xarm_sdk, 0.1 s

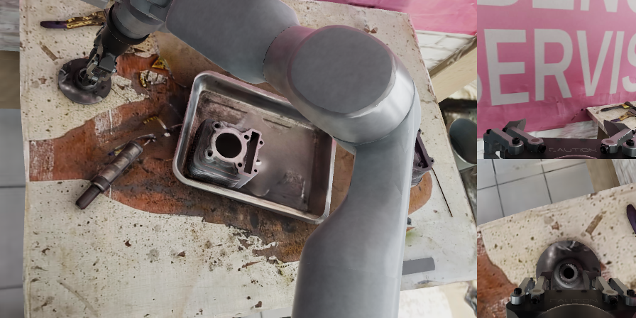R 620 -86 35, 5 25 -97, 97 -24 -1, 40. L 419 311 253, 92 -29 -25, -29 -96 1, 101. Camera 146 -2 847, 33 -38 -86, -13 -92 36
right.set_servo_cartesian([619.7, -86.3, 35.3, -179.6, -14.6, 76.0])
right.set_gripper_position(337)
left.set_servo_cartesian([419.0, 311.5, 253.3, 177.4, -75.6, -14.6])
left.set_gripper_position(850)

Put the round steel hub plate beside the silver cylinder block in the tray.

right.set_servo_cartesian([621.2, -84.6, 31.6, -179.6, -14.8, 76.0])
right.set_gripper_position(342)
